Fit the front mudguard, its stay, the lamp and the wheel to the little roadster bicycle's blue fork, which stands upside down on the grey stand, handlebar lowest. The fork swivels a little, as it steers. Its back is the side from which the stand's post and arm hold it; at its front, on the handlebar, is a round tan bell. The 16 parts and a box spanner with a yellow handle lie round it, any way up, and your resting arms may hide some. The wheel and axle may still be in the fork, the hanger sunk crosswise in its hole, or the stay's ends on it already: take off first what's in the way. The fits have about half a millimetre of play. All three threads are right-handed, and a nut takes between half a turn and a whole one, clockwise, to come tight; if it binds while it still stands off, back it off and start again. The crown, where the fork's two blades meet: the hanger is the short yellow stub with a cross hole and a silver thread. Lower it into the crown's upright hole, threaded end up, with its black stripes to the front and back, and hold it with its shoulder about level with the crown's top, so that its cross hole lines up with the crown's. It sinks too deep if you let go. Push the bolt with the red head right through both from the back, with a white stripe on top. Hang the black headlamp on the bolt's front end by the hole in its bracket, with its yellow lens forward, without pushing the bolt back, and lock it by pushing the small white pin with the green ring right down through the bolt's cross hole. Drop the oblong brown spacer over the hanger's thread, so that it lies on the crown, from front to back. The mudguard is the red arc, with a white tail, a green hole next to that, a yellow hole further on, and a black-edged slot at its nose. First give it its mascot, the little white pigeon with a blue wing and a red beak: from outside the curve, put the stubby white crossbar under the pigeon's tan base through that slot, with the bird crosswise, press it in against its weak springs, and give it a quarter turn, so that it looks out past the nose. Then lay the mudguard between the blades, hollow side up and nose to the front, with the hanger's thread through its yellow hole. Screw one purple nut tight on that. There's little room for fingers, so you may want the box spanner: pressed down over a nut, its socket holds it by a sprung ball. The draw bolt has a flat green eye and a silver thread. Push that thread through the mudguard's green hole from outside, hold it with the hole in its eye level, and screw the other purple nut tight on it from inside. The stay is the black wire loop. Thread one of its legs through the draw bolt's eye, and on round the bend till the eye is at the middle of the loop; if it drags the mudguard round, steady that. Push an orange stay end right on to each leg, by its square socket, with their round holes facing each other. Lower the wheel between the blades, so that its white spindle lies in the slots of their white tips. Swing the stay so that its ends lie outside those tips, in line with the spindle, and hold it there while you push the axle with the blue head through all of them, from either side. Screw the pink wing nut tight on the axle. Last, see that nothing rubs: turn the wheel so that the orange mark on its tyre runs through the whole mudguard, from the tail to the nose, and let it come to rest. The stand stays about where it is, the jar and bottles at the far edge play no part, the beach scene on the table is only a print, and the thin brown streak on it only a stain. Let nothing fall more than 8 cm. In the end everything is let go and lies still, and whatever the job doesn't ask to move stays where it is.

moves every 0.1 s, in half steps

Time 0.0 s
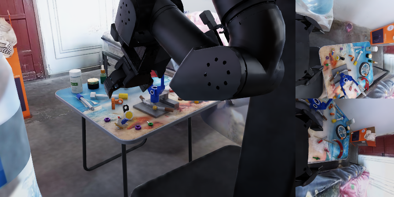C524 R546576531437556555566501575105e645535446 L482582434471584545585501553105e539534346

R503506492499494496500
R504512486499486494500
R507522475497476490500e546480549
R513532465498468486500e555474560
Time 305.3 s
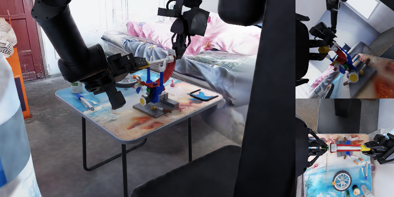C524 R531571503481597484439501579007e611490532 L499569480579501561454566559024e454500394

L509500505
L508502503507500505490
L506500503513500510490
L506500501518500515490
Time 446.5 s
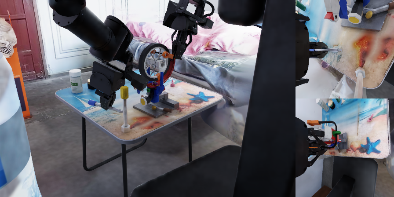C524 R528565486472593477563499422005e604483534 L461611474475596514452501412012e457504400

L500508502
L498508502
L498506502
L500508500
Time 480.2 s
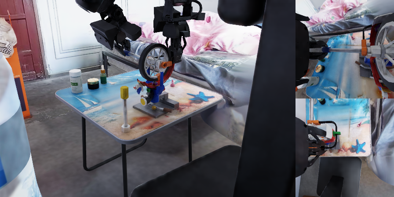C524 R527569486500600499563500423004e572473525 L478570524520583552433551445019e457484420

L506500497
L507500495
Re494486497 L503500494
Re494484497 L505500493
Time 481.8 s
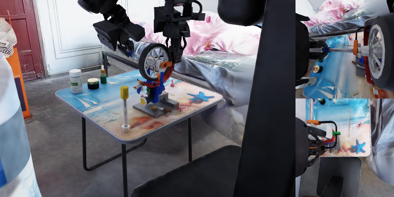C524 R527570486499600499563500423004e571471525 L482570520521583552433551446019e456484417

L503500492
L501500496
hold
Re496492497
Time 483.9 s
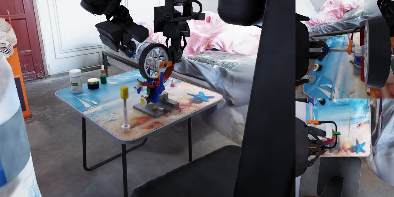C524 R527569486499600499563500423005e571469525 L484570516519582553434551445019e454485412

L503502492
L505502493
L505502493
L505502493
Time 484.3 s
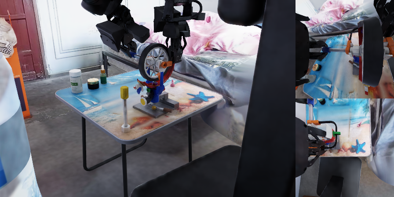C524 R527569486499600499563500423005e571469525 L485570515519582553434551445019e454485411

L505502493
L503502496
hold
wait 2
L498504498498498500490
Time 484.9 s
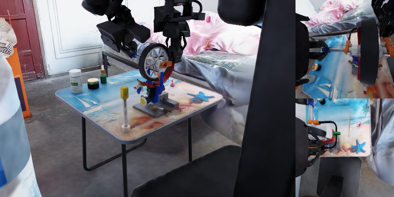C524 R527569486499600499563500423005e571469525 L485570514519582553434551445019e453485411

L497506496
L499504494
L501504492
L503504492
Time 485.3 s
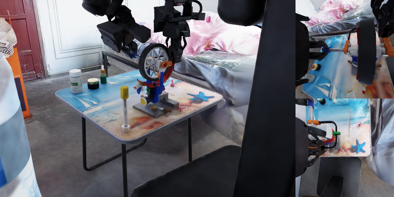C524 R527569486499600499563500423005e571469525 L485570513519583553434551444019e453485410

L503504492
L503502490
L503502490
L503504490
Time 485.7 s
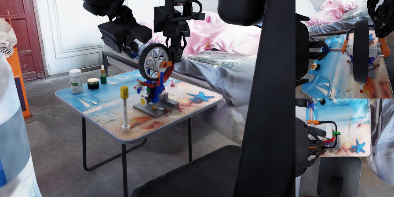C524 R527569486499600499563500423005e571469525 L486570512519583553434551444019e453485409

L503504492
L503502492
L503502490
L503504490
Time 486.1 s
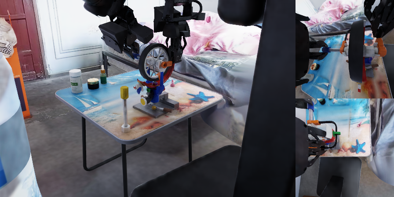C524 R527569486499600499563500423005e571469525 L487570511519583553434551444019e453485408

L503502492
L503502492
L503502492
L503502492
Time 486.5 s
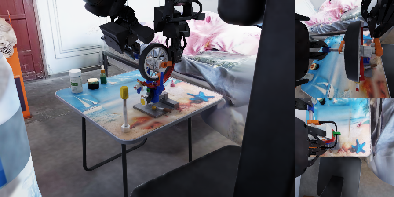C524 R527569486499600499563500423005e571469525 L488570510519583553434551444019e452485408

L503502492
L503502492
L503502492
L503502490
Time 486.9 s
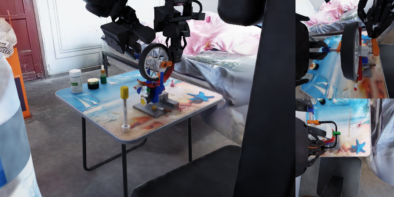C524 R527569486499600499563500423005e571469525 L489570509519583553434551444019e452485407

L503502492
L501502494
L498502498
L498502498
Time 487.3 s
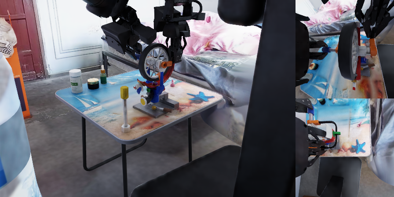C524 R527569486499600499563500423005e571469525 L490570508519583553434551444019e452486406

L496502497
L496502497
L496502499
L496502499
L496502499
L496502499
L496502499
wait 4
L498502500
L500502500
L503502496
L505500495
L505500493
L507502491
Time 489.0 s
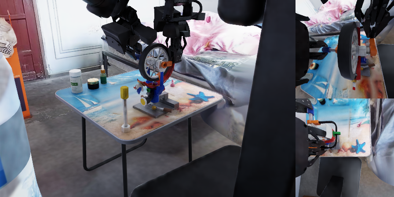C524 R527569486499600499563500423005e571469525 L490570508519582553434551444020e452486406

L510502489
L509502491
L510502489
L510502489
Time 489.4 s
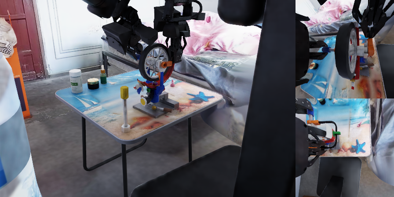C524 R527569486499600499563500423005e571469525 L491570507519583553434551444020e452486405

L510502489
L510502489
L510502489
L509502491
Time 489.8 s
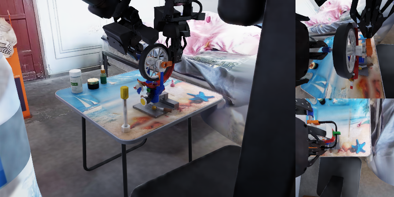C524 R528569486499600499563500423004e571469525 L491570506518582554434551444020e452486404

L500500500500500500490
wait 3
R500500500
R502500500 L502502500498502498490
L504502499
R500498500 L505500495
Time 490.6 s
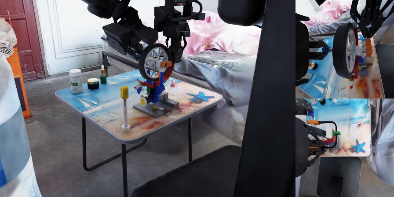C524 R528569486499600499563500423004e571469525 L491570506519583553434551444020e452486404

L505498495
R498498498 L507500493
R498500498 L509500491
L509500493
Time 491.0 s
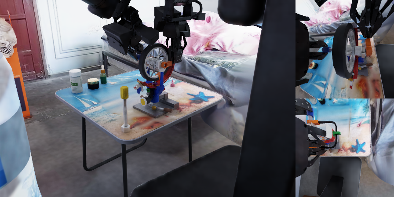C524 R528569486499600499563500423004e571469525 L491570506519582553434551444020e451486404

R500500500 L500500500500500500490
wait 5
R502502500 L502500500
R500500500 L504500499
R500498500 L507500495
L507500495
R498498498 L509500493
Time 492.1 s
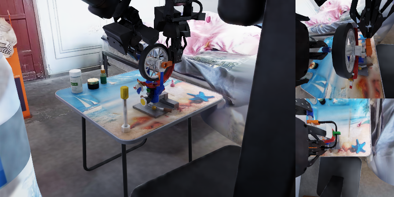C524 R528569486499600499563500423004e571469525 L491570505518582554435551444020e451486404

R496500497 L511500491
R496500497 L511502491
R496502497 L513502492
R500500500 L500500500500500500490
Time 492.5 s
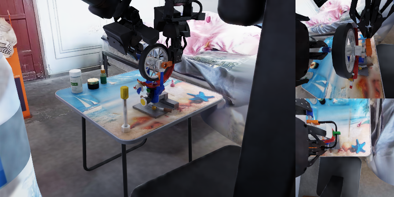C524 R528569486499600499563500423004e571469525 L491570505517582554435551444020e451486403

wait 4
R502500500
R502502502 L502500500498502500490
R500500500 L504500499
R500496500 L506500497
L506500497
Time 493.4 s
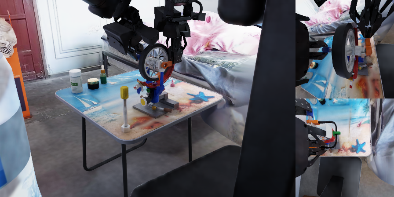C524 R528569486499600499563500423004e571469525 L491570505518583553434550444020e451486404

R498498498 L507500495
R497500496 L509500491
R497500496 L509500491
R500500500 L500500500500500500490
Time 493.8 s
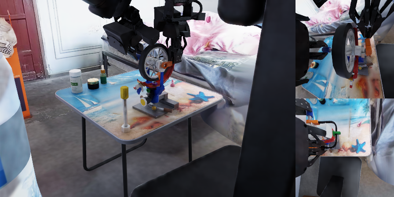C524 R528569485499600499563500423004e571469525 L491569505517583554434550444020e451486403

L500500500
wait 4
R502502500 L502500500
R500500500 L504500499
R500496498 L507500495
L507500495
R498498498 L507502493
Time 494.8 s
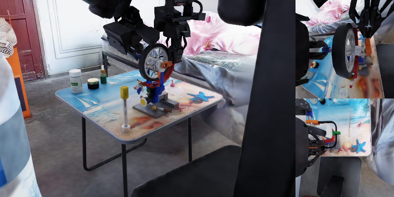C524 R528569485499600499563500423004e571469525 L491569505517582554434550444020e451486403

R495500495 L509502493
R495500495 L509502493
R496502497 L511502491
R496504497 L513502490
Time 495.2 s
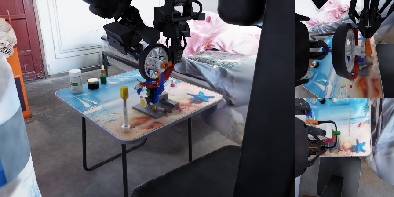C524 R528569485500600499563500423004e570469525 L491569504516582554434550444020e451486402

R500500500 L500500500500500500490
R500500500 L500500500
hold
hold
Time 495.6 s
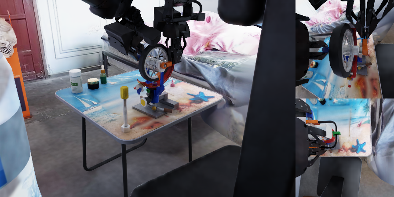C524 R527570485499600499563500423005e570470525 L492569503517582554434550444019e451486402

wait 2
L498500502500500500490
R500500500500496500496 L497502504498500498490
R502500502 L497504504
R502500502500496500496 L497502504498498498490
